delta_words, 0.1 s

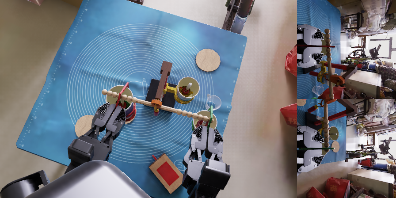R 154 703 112, 24 47 85, 96 1 -27, 4. L -92 715 175, 34 34 88, 93 2 -37, 4. Camera 941, 0 96 28, 100 0 0

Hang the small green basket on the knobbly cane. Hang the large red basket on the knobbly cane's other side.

R left 3 down 4 away 1 tipaway 0 close 4 L right 15 near 3 tipaway 0 close 4
